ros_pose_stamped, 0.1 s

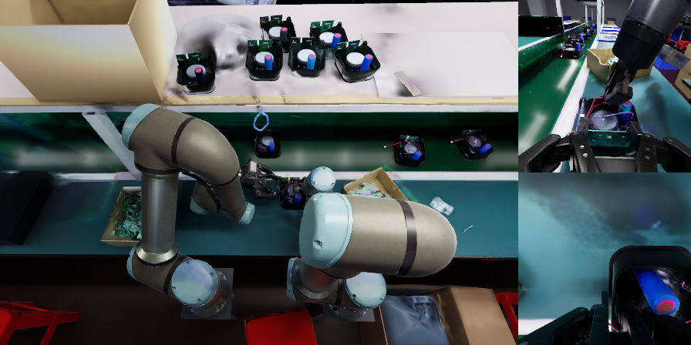R 372 -128 34, 34 0 -94, 0 100 0, 13. L 368 -15 85, 0 -89 -45, -100 -1 1, 56. Camera -126 37 1038, 50 2 -86, 2 -100 -2
right_pose: {position: {x: 0.3722, y: -0.1282, z: 0.0338}, orientation: {x: 0.001, y: 0.985, z: 0.000, w: 0.174}}
right_gripper: {position: 0.0132}
left_pose: {position: {x: 0.3684, y: -0.0147, z: 0.0852}, orientation: {x: 0.607, y: -0.598, z: 0.368, w: 0.371}}
left_gripper: {position: 0.0563}

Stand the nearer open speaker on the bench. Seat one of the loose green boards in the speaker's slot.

right_pose: {position: {x: 0.3724, y: -0.1279, z: 0.0340}, orientation: {x: 0.002, y: 0.985, z: 0.000, w: 0.174}}
right_gripper: {position: 0.0136}
left_pose: {position: {x: 0.3684, y: -0.0165, z: 0.0823}, orientation: {x: 0.607, y: -0.598, z: 0.368, w: 0.372}}
left_gripper: {position: 0.0534}
